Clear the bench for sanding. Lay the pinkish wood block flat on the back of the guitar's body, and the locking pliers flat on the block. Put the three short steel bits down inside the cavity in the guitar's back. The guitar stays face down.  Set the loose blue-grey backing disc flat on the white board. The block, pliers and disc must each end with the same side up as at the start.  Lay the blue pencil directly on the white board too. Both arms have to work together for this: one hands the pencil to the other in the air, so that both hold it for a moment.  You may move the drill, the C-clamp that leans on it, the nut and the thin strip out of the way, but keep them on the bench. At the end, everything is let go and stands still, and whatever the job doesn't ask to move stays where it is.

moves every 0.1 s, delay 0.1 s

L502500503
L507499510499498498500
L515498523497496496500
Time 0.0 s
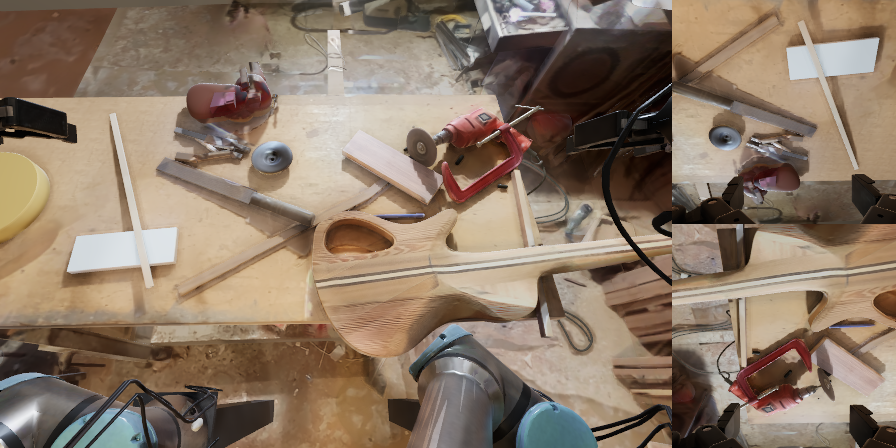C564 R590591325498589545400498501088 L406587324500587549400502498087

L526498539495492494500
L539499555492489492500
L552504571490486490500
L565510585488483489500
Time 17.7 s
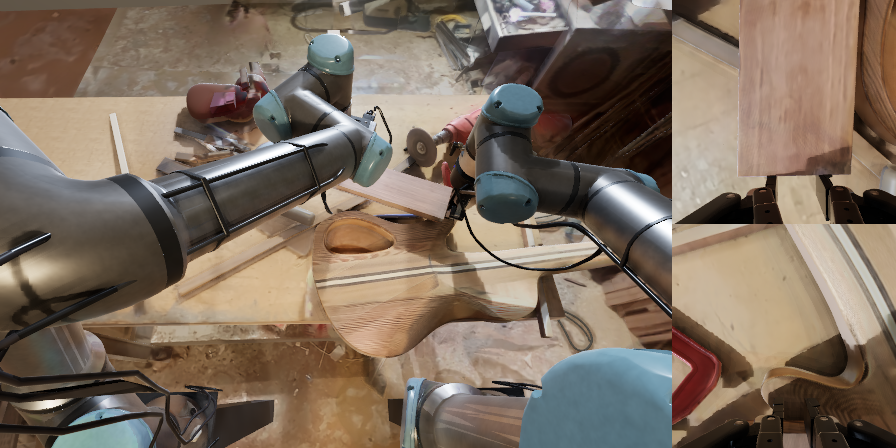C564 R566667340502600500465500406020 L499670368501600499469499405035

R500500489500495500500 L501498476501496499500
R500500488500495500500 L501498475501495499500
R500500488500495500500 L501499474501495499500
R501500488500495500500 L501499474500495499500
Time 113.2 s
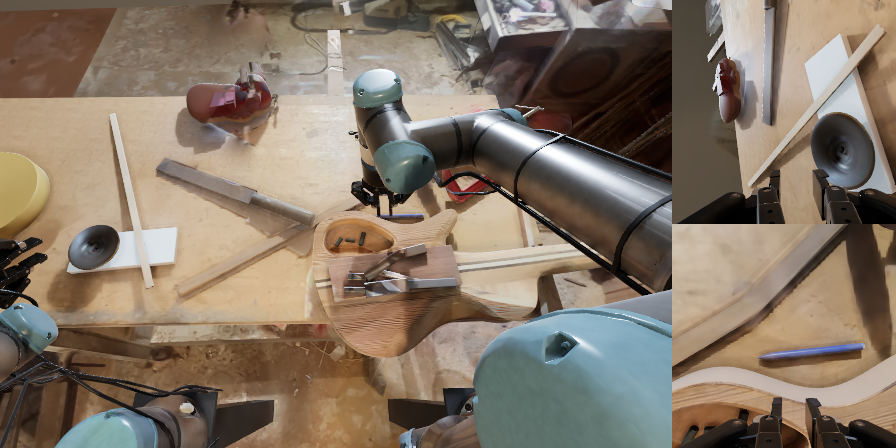C564 R531669342515598486597483484022 L361649311517557580488582444030

R519509513507557504500
R519508513506556504500
R518507512505554505500
R518506512504552505500
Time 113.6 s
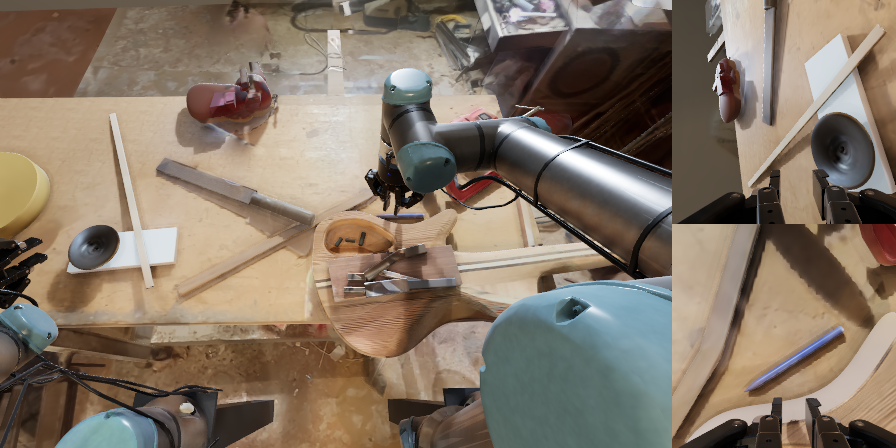C564 R535672345505599487579488440022 L361649311517557580488582444030

R517505511503550505500
R517505511503547504500
R516504510502544504500
R515504510502541504500
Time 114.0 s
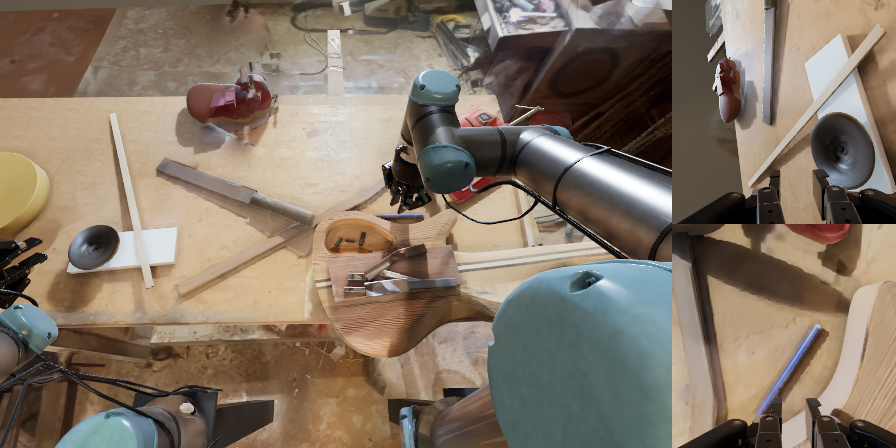C564 R539673348496599489549492413022 L361649311517557580488582444030

R513503509501537504500
R512502508501533504500
R510501507500529503500
R509501506500524503500
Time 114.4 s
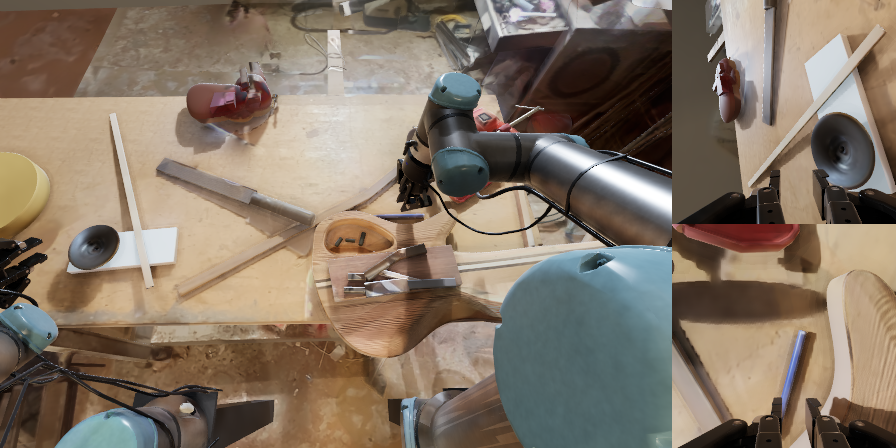C564 R542674349490599492521494402022 L361649311517557580488582444030

R507500505500519502500
R506500504500513502500
R504500503500508501500
R502499502500505501500
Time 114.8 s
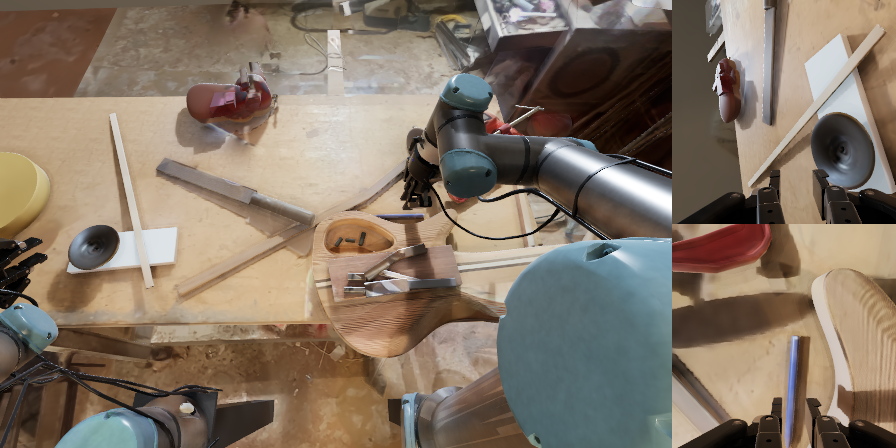C564 R544674350487599493507494400022 L361649311517557580488582444030

R501499501
hold
hold
hold
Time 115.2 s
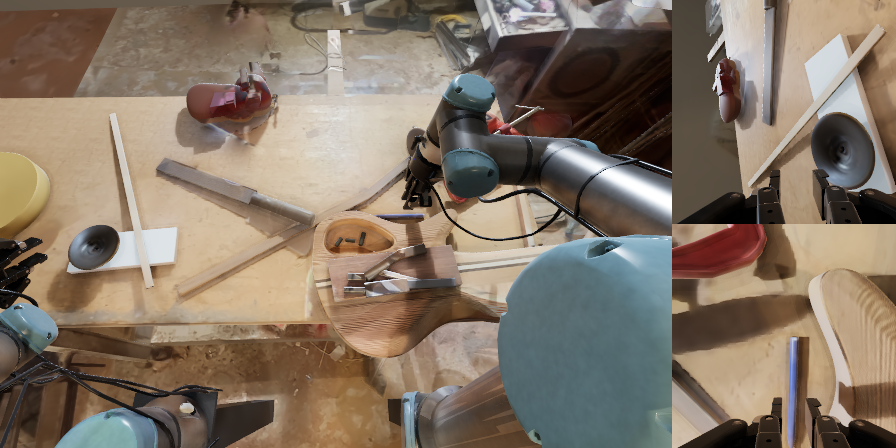C564 R544674351486599493504494400022 L361649311517557580488582444030

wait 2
R500506500500500498500
R500512499
R500513499
R499517498499500497500
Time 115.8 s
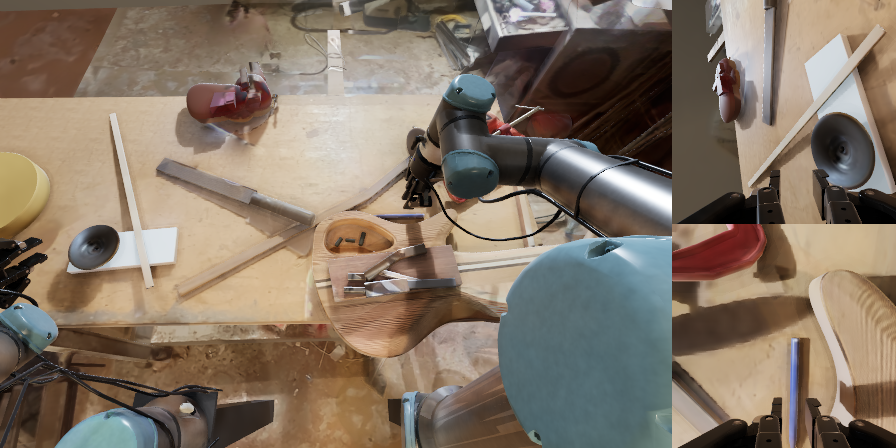C564 R544675351487599494504494400022 L361649311517557580488582444030

R499520498499500496500
R499517498499500496500
R498519498
R498520498
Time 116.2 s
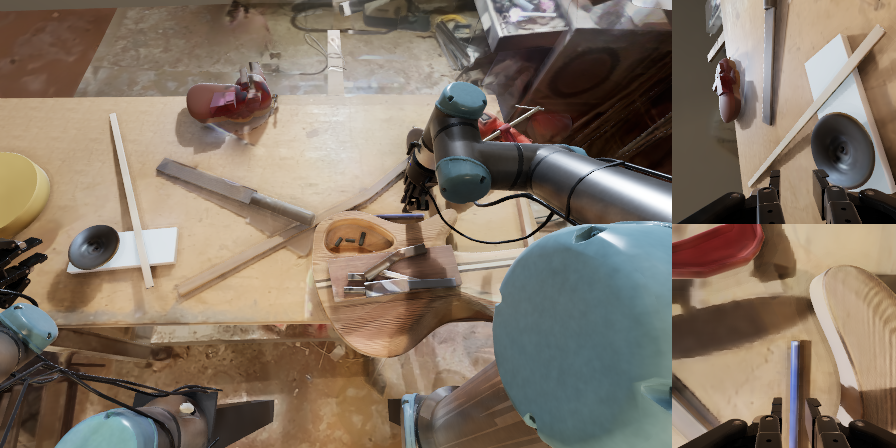C564 R544679350490599493504494400022 L361649311517557580488582444030

R498519498
R498521498
R497523497
R497521498
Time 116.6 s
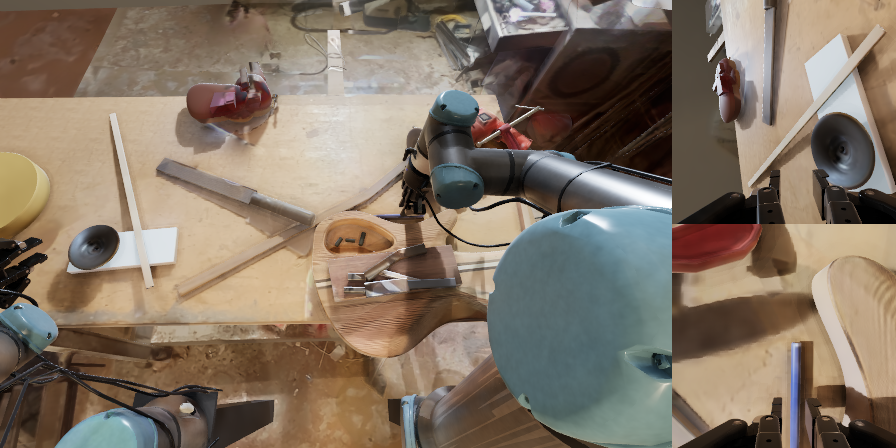C564 R544683350491599493503494400022 L361649311517557580488582444030

R498517498
R498512498
R499507498500500500478
R499505499500500500478
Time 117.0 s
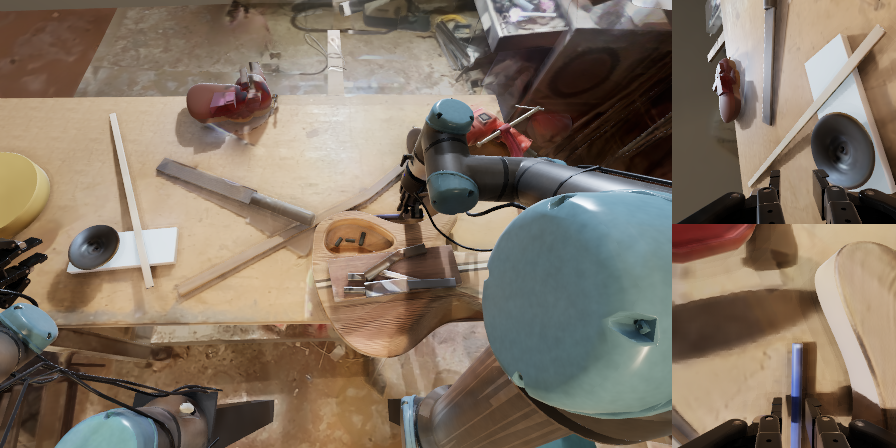C564 R543687350491599493503494400022 L361649311517557580488582444030

R499503499500500500478
R499502499
R499502499499500500492
R499502499499500500493
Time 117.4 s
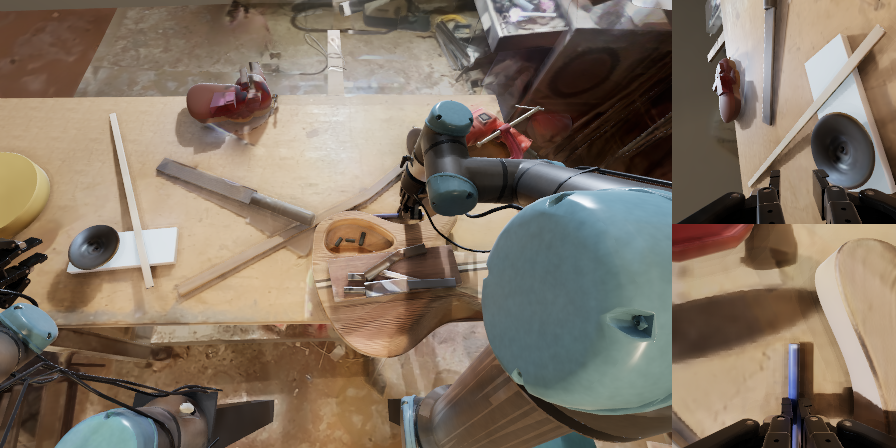C564 R543687350491599494503494400008 L361649311517557580488582444030

R499502499499500500493
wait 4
R501489500
R502477501
R503462502
R505448504
R504457504
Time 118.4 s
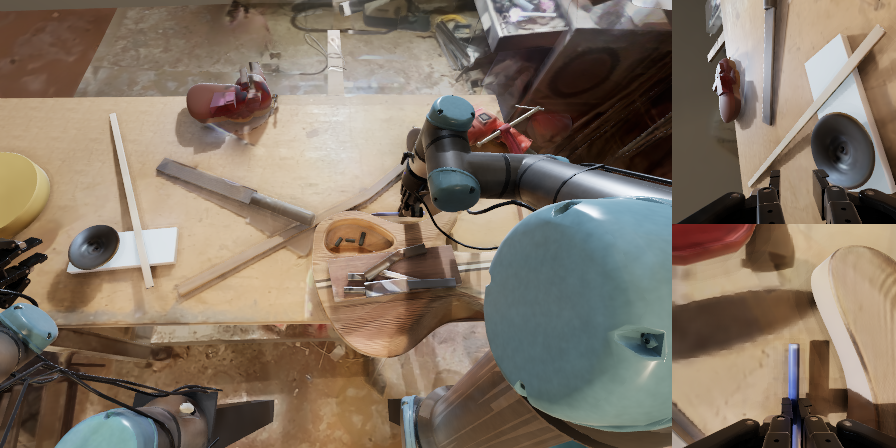C564 R543682350491599493503493400008 L361649311517557580488582444030

R503468503
R502481502
R501489501
R501494501
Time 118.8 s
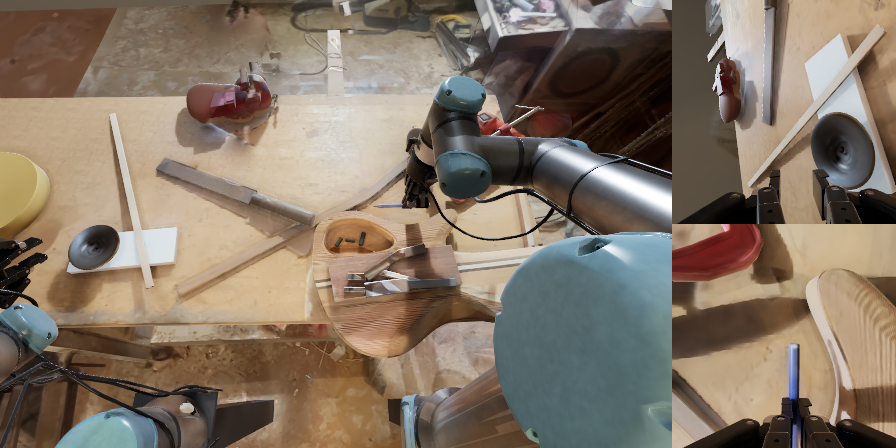C564 R544675350491599493503493400008 L361649311517557580488582444030

R501496501
R501497501
hold
hold
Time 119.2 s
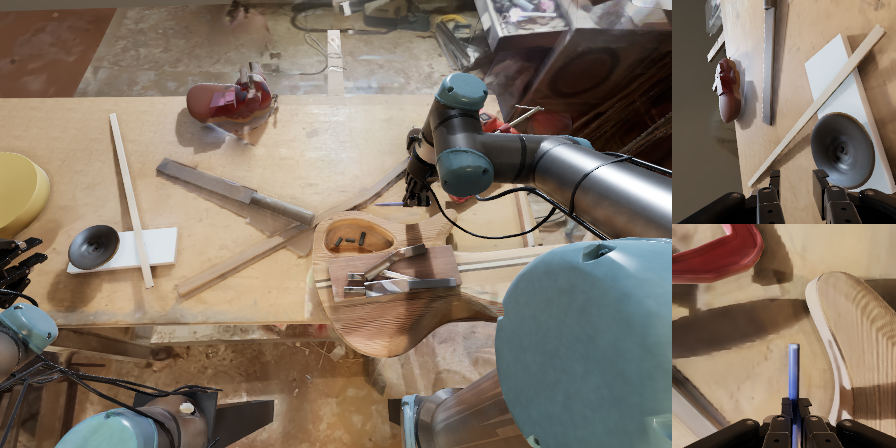C564 R544674351491599493503493400008 L361649311517557580488582444030

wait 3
R495500501500501501493
R482498506498503503493
R462495512496506506493
R436491518492510509493
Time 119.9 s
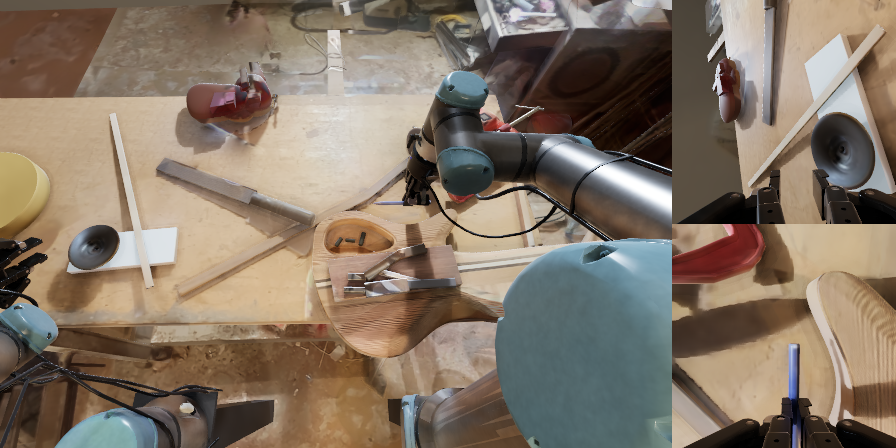C564 R542673352490599493502493400008 L361649311517557580488582444030

R411486521488515511493
R387482521483519513493
R367478518479522513493
R392482512482517510493
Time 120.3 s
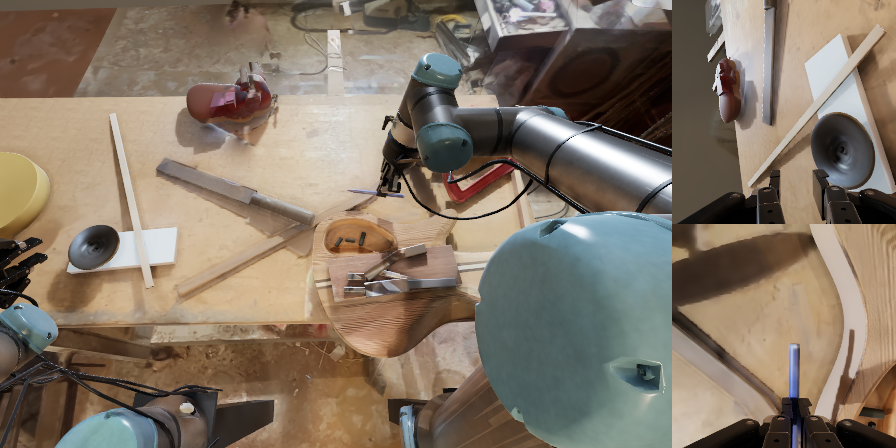C564 R521670357479596485490482402008 L361649311517557580488582444030

R382480505479518509493
R374477497476519508493
R399482495480515506493
R388479488477517505493
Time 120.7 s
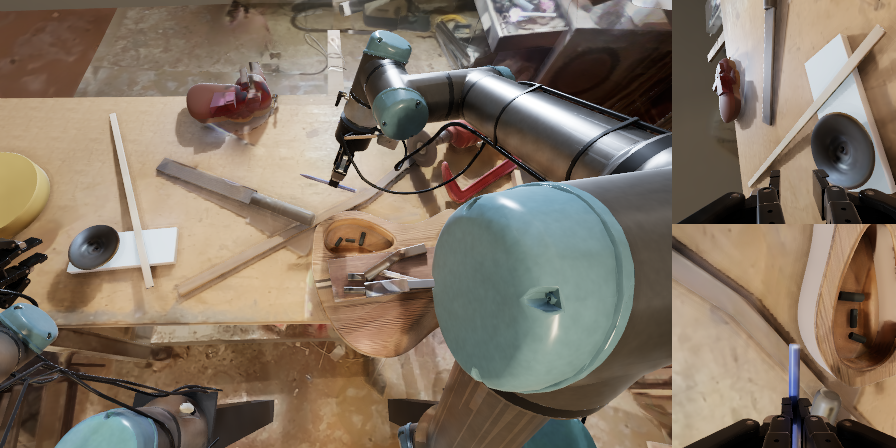C564 R492664358468591472478465409008 L361649311517557580488582444030

R385478481475517503493
R380477475473518501493
R384477471473517500493
R399480471476515499493
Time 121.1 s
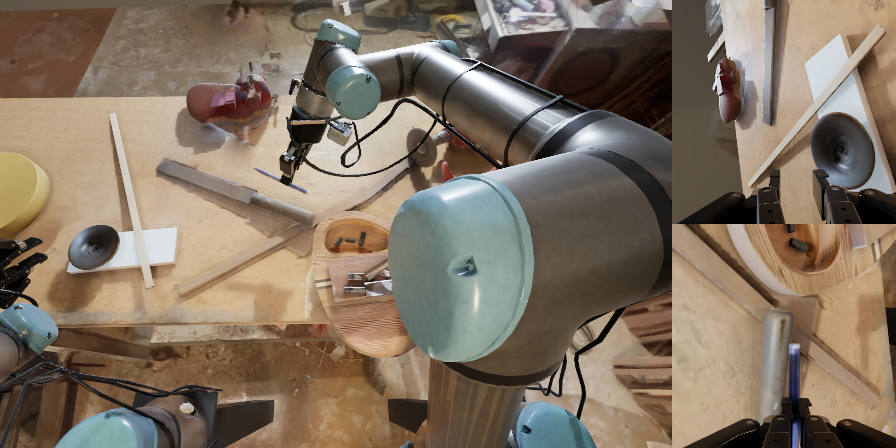C564 R465659354461583460467447422008 L361649311517557580488582444030

R423485475481511498493
R449491482487507499493
R470495488492504499493
R484498493496502499493
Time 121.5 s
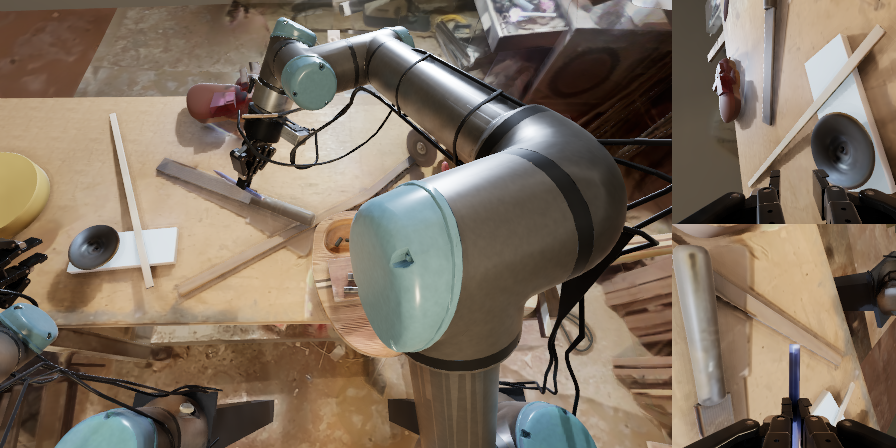C564 R447655349458577452460436434008 L361649311517557580488582444030

R492500496
R496501498
R497502499
R498502499
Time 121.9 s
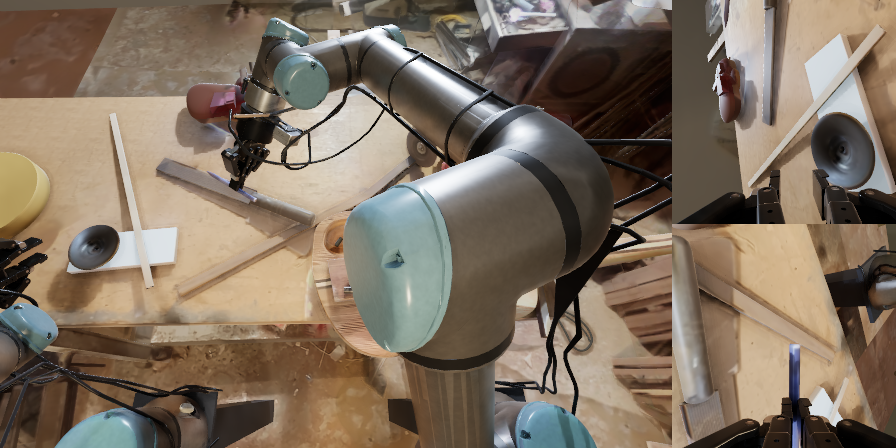C564 R446655348458576451459436435008 L361649311517557580488582444030

hold
hold
hold
hold
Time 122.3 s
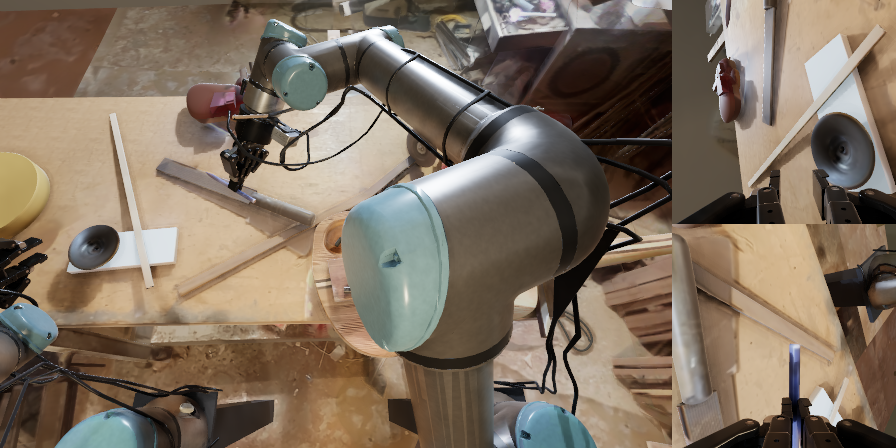C564 R446655348458576451459436435008 L361649311517557580488582444030

hold
L502500502499501500500
L508501510498502500500
L517502522496504499500
L530502535494507500500
L544503548491509500500
L558502558490512500500
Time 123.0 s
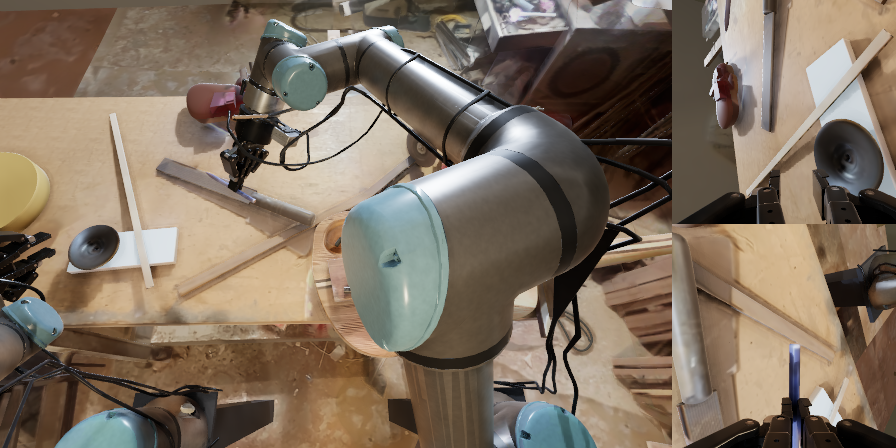C564 R446655348458576451459436435008 L366650316521560577486580441030

L573502564488513501500
L586500567488514502500
L598498566489515504500
L606495561490515505500
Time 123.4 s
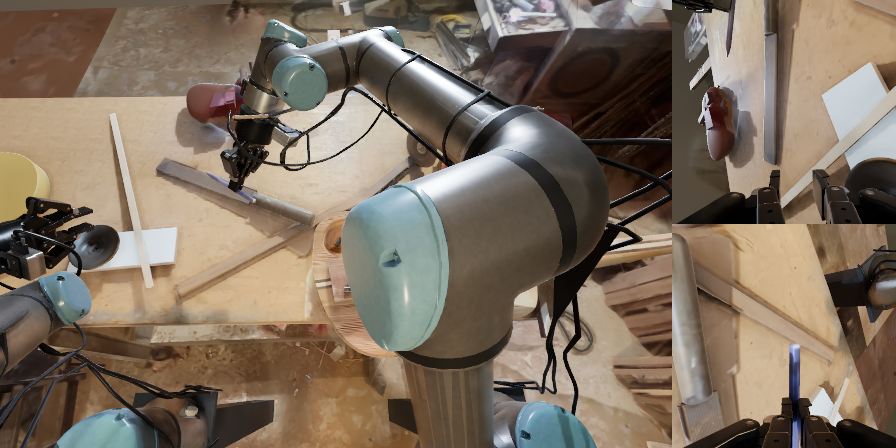C564 R446655348458576451459436435008 L386651334529569567477573435030

L611493554491515506500
L612491545493514506500
L607489536494513506500
L597489527496511505500
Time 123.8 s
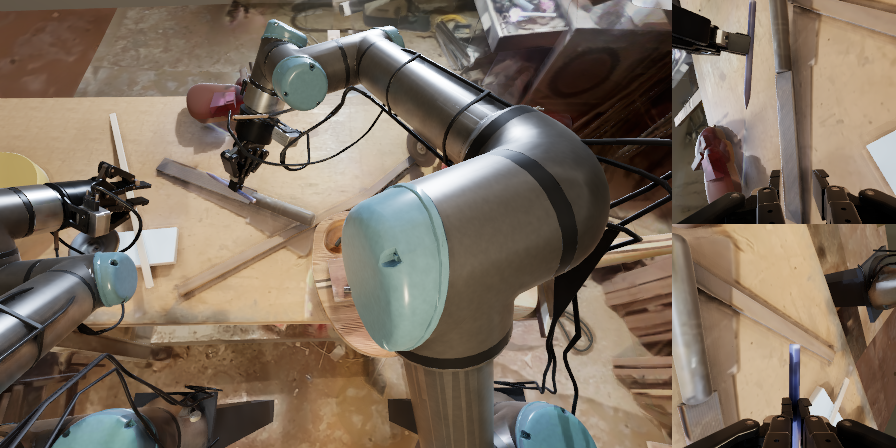C564 R446655348458576451459436435008 L409650345533574559467567434030

L582489519497509504500
L562491512499506503500
L540493507499504502500
L524495504
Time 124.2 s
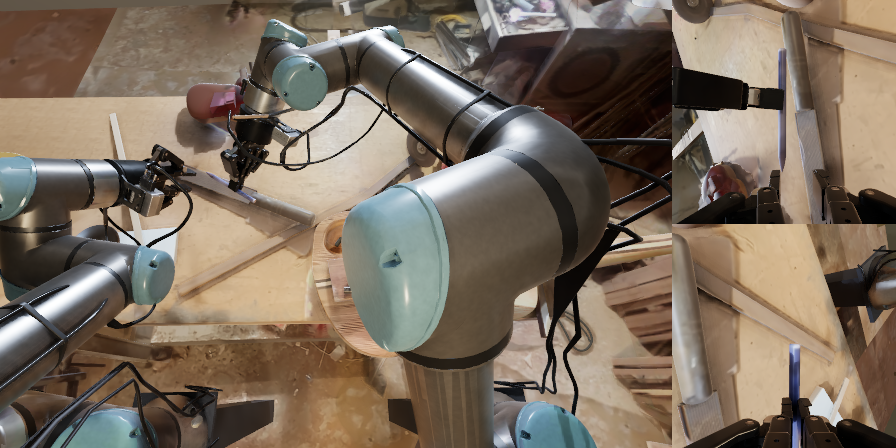C564 R446655348458576451459436435008 L428647349534577554460564435030

L512497502
L506498501
L503499501
hold
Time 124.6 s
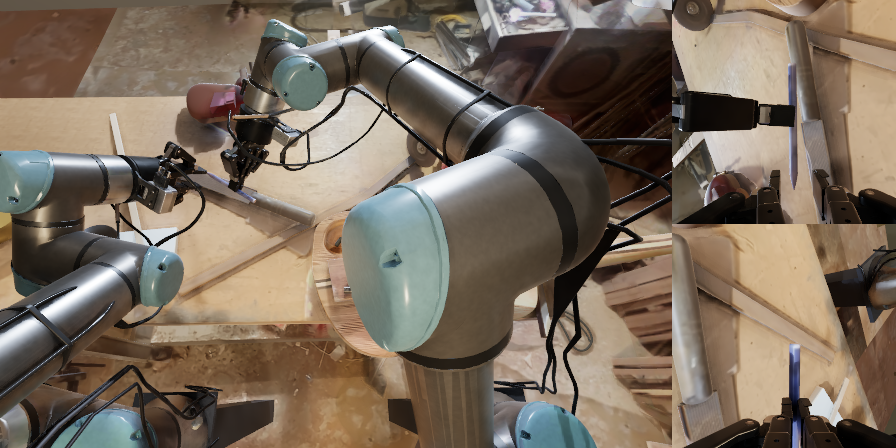C564 R446655348458576451459436435008 L430647349534577554459564435030

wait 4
L501503502
L502507505
L504510507
L505512508
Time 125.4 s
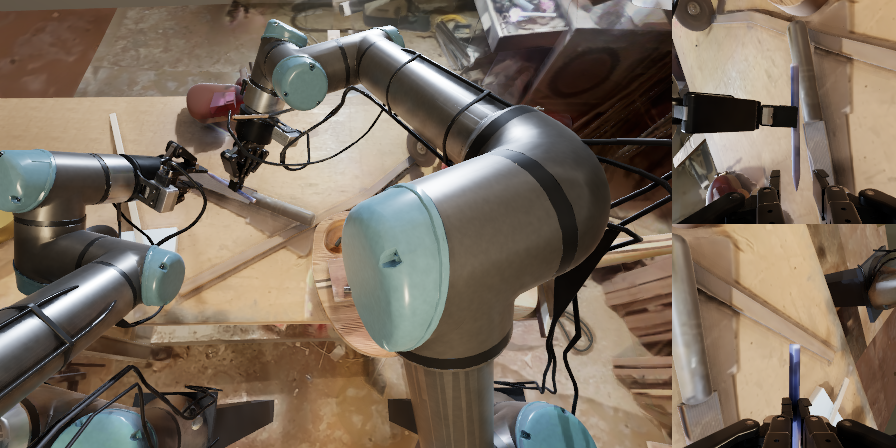C564 R446655348458576451459436435008 L431647350534577554459564435030

L505512508
L505512508
L504510506
L503509506
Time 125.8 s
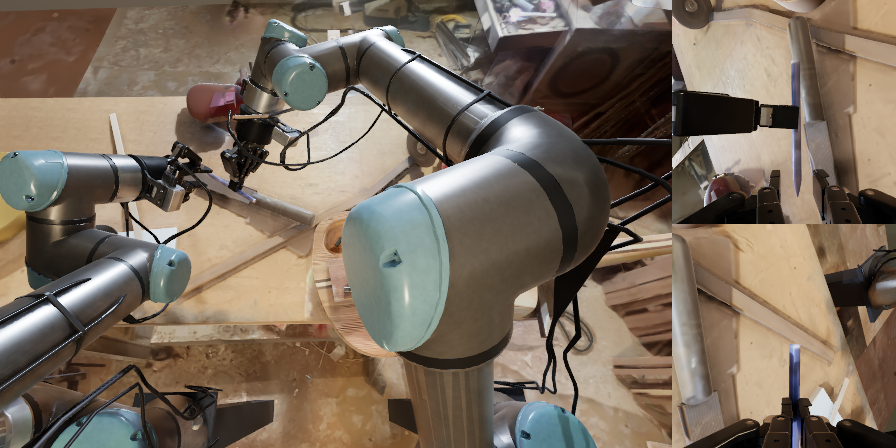C564 R446655348458576451459436435008 L432650352534577554459564435030

L503509505
L503508505
L503508505
L503507505
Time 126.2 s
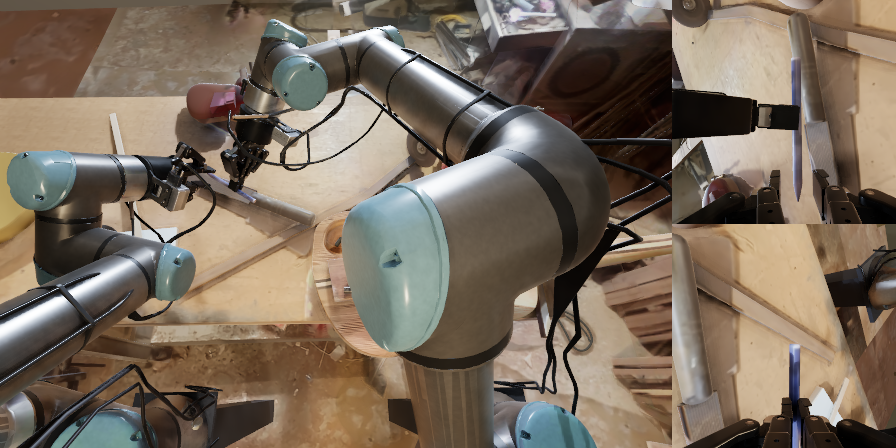C564 R446655348458576451459436435008 L433652354534577554459564435030

L502507504
L502506504
L502506503
L502505503
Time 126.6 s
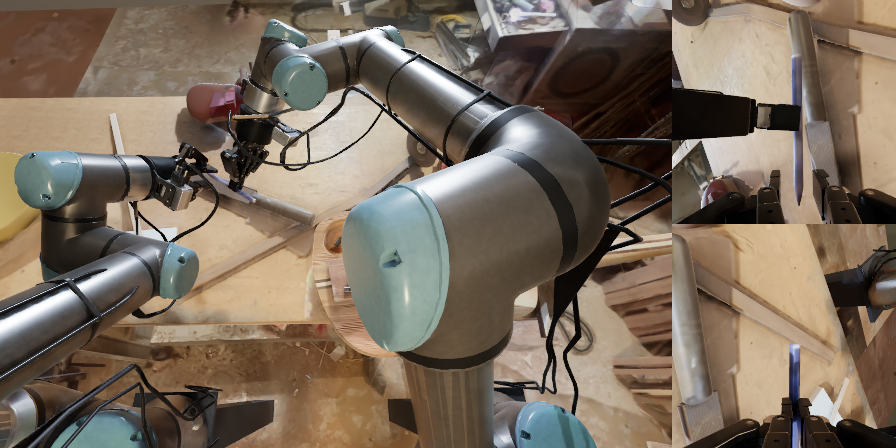C564 R446655348458576451459436435008 L433653355534577554459564435030

L502505503
L502505502
L501505502
L501504502
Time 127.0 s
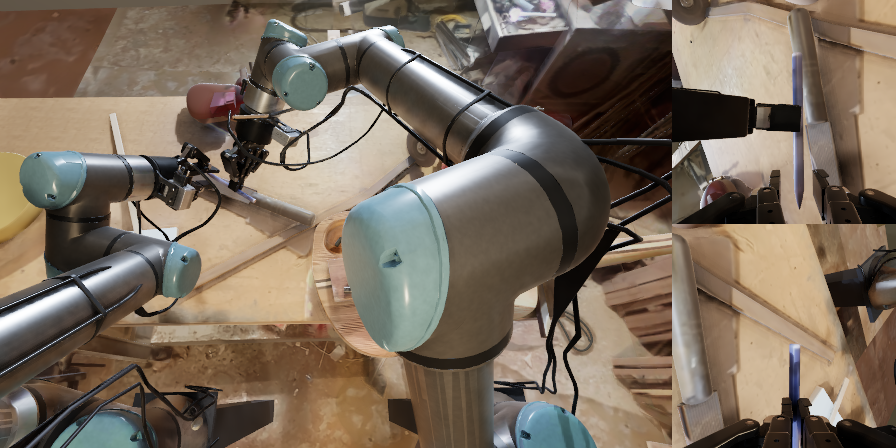C564 R446655348458576451459436435008 L434654355534577554459564435030

L501504502
L501504502
L501504502
L501504502
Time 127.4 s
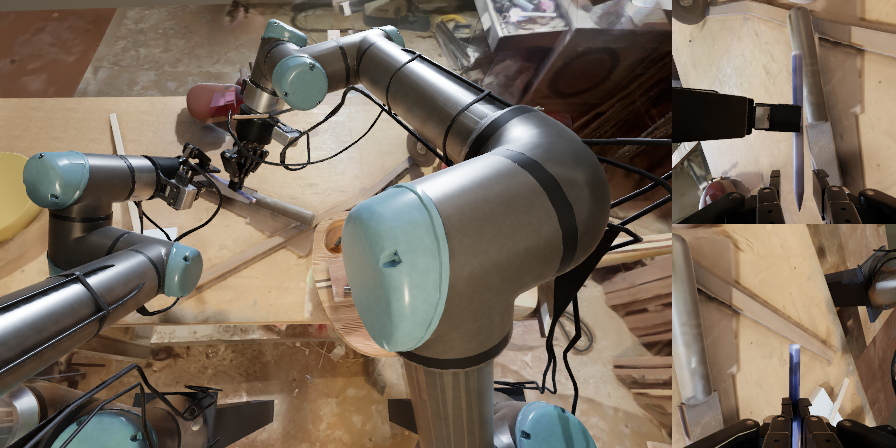C564 R446655348458576451459436435008 L434655356534577554459564435030

L501504502
L501504502
L501504502
L501503501500500500470
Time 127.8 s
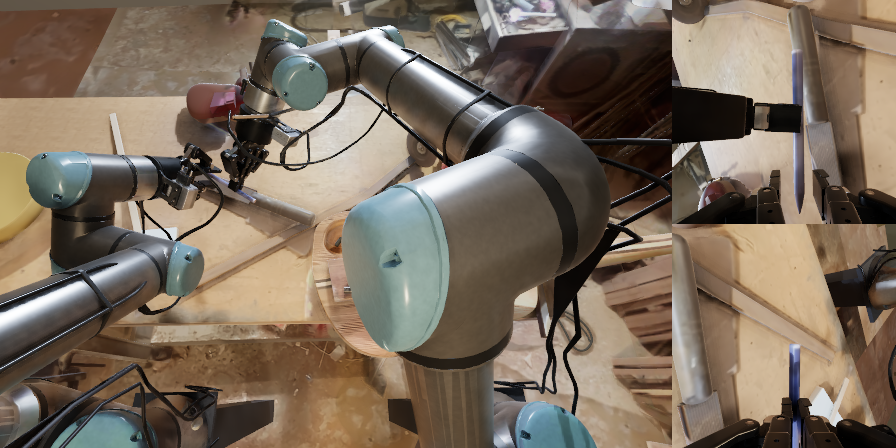C564 R446655348458576451459436435008 L434656356534577554459564435030

L501502501500500500470
L501502500500500500470
hold
L500501500500500500479
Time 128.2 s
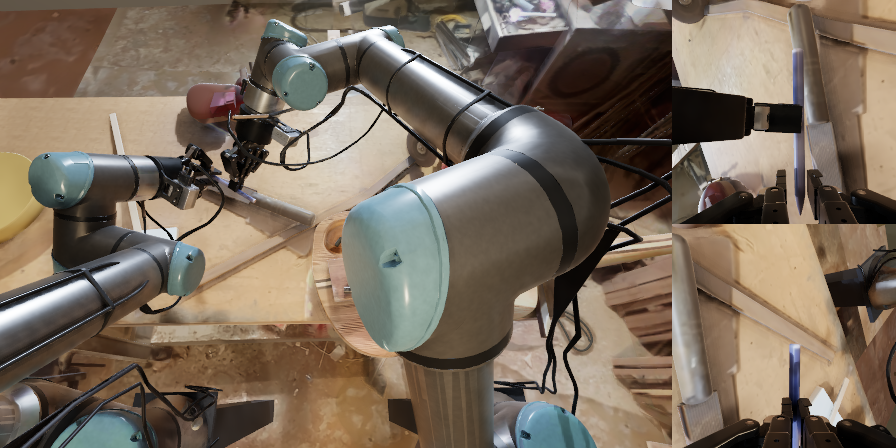C564 R446655348458576451459436435008 L435656356534577554459564435008

L500501500500500500492
L500501500500500500492
L500501499500500500492
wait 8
R500500499500500500523
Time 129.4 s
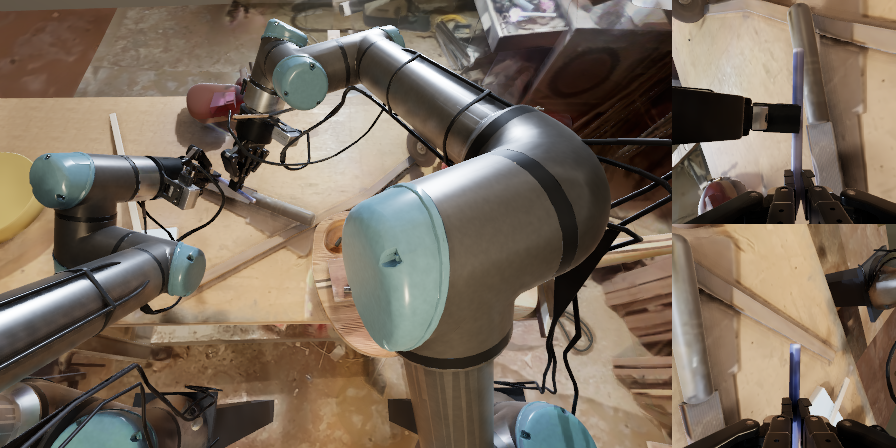C564 R446655348458577451459436435008 L435656357534577554459564435008

R500500499500500500523
R500500499500500500523
R500500499500500500523
R500500499500500500511
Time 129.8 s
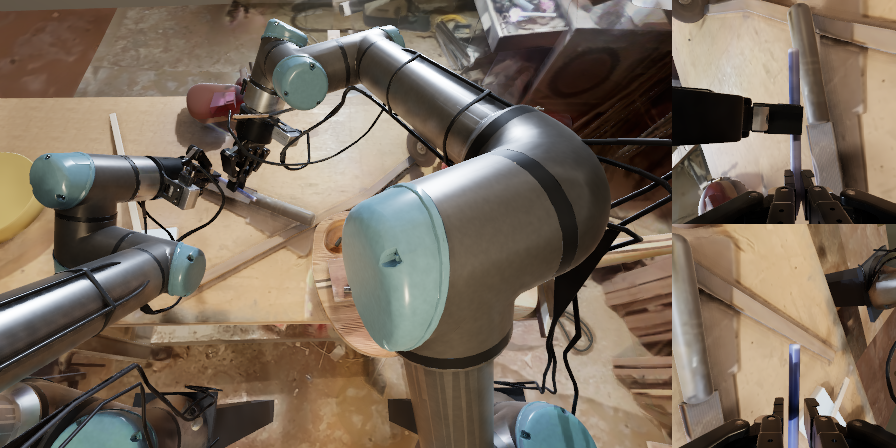C564 R446655348458576451459436435031 L435656357534577554459564435008

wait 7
R507487508
R514475516
R524457528500500500540
R532443538500500500540
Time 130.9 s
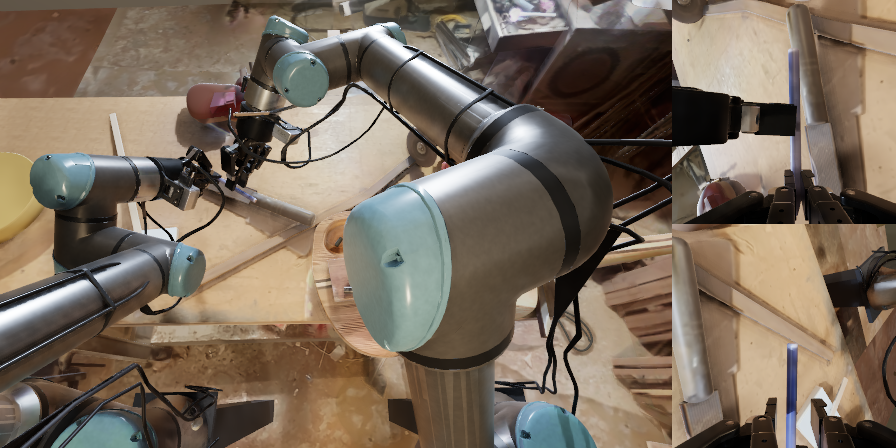C564 R448652350458576451459436435031 L435656356534577554459564435008

R535437541500500500540
R537435543500500500540
R528452532499500500540
R520468522499500500529
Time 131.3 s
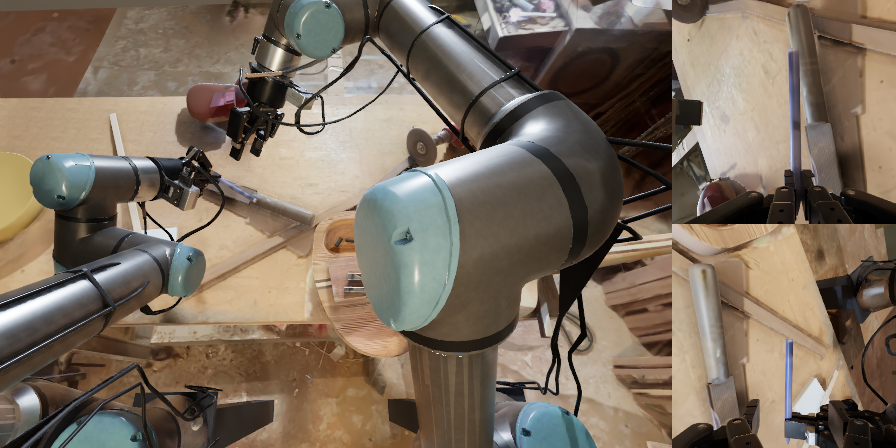C564 R455636360458576451459436435071 L435656356534577554459564435008

R512483513499500500517
R507492507500500500516
R504498504
R502500502
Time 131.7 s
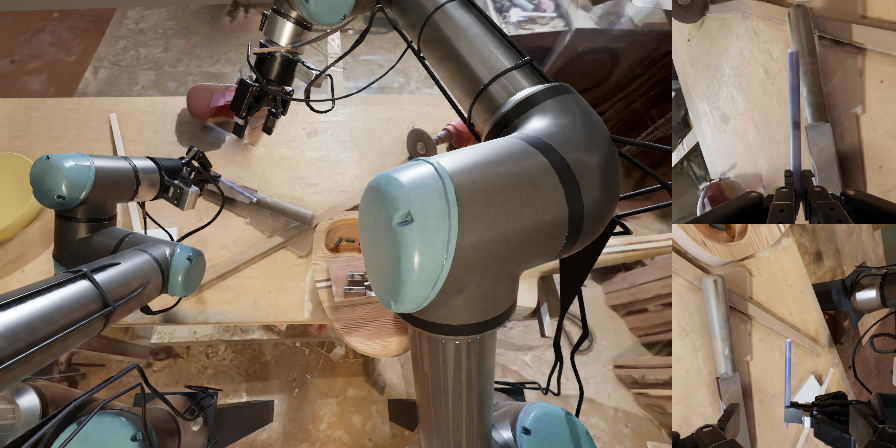C564 R458632363458576451459436435088 L435656356534577554459564435008

hold
R500502500
R499502499
R499502499
R499502499
R499501499
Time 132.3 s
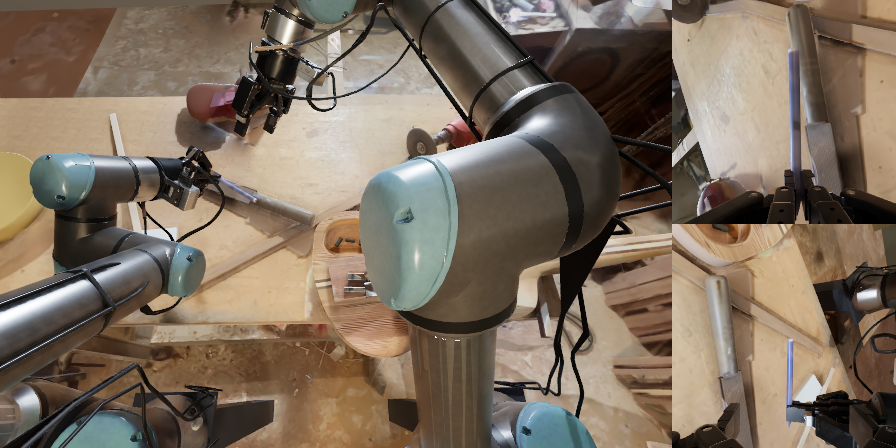C564 R459632363458576451459436435088 L435656356534577554459564435008

hold
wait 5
L497502500499500501492
L489508500497501505492
L476517499494503510492
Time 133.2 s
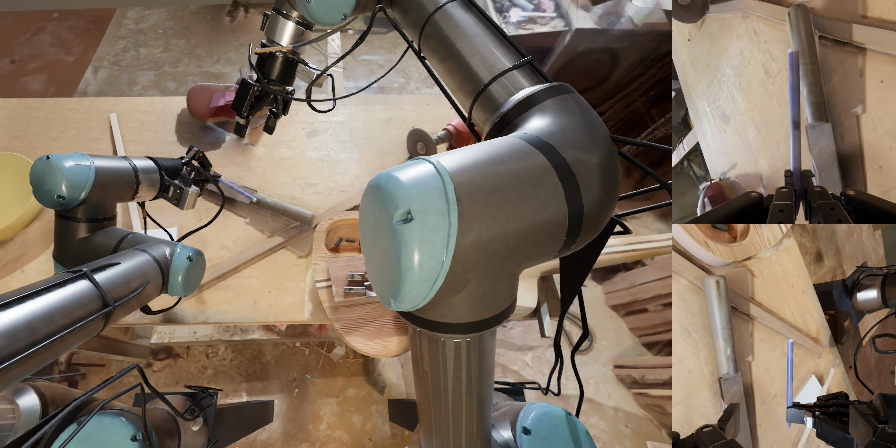C564 R458632363458576451459436435088 L434657356534578554458563435008

L461527496489505516492
L446535491485507521492
L433541484480510525492
L424542475476513526492
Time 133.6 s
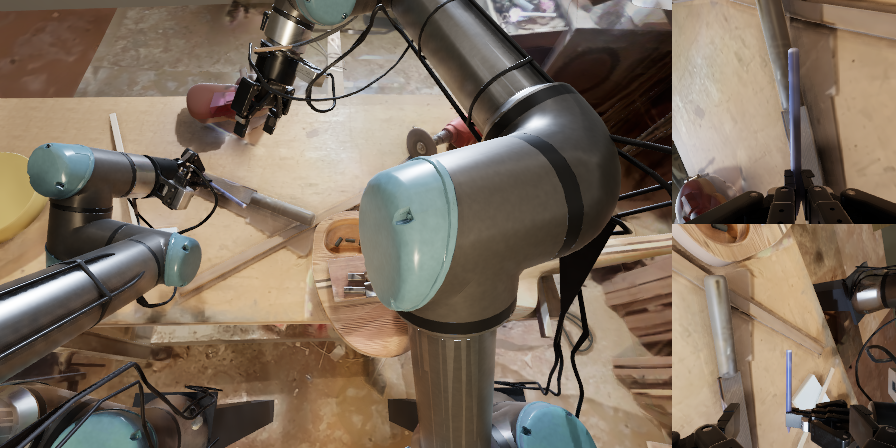C564 R458632363458576451459436435088 L422664355523587543446548431008

L420540466473515526492
L420535457471517524492
L424528452470518520492
L432521451472517516492
